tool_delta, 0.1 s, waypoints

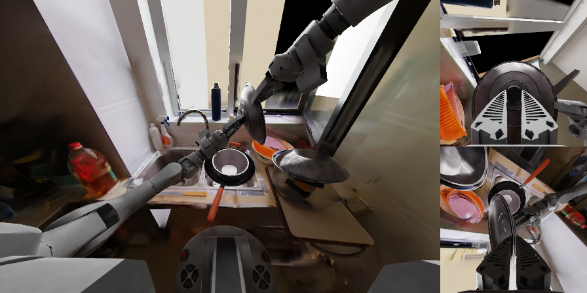R 137 112 493, -42 75 52, -87 -16 -47, 12. L 98 223 576, 74 -47 49, -18 -83 -53, 40. Base. Camera 729, 0 54 84, 100 0 0

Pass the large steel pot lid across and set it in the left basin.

R498500499501500500539 L501498500500500500481 B500500501
